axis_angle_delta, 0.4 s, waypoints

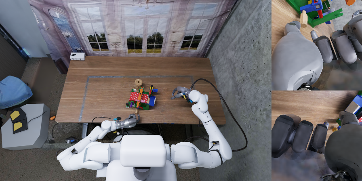R 473 -269 181, -21 39 -90, -86 37 36, 31, tips -66 -140 233, -63 -180 234, -26 -135 139, -12 -143 129, 5 -151 122. L 373 26 40, 93 -27 -25, -20 -94 26, 31, tips -69 148 218, -69 189 219, -32 147 125, -13 153 117, 9 153 118. Camera -107 31 1335, 48 0 -88, 1 -100 1

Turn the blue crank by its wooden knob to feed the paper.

right rotation: 0.28 0.35 -0.89 0.1; gripper: 3.0; ring: 0.0 0.0 0.0
left position: 2.3 -0.7 -0.6; gripper: 3.0; thumb: 0.0 0.0 0.0; index: 0.0 0.1 0.0; middle: 0.0 0.0 0.0
